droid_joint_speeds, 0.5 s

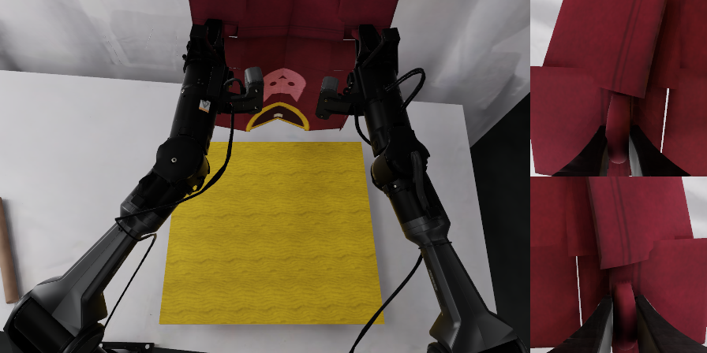R joints 20 101 -101 -85 10 -6, 527 -120 480, 98 20 8, -8 0 100, 13. L joints -33 98 -100 93 27 1, 506 112 490, 99 -5 9, 10 5 -99, 13. Camera 81 -5 899, 41 4 -91, 9 -100 0

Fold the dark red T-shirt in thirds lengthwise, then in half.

[-0.06, 0.31, -0.12, -0.25, -0.05, 0.30, 0.91, 0.12, 0.27, -0.07, 0.07, -0.11, -0.18, 0.90]
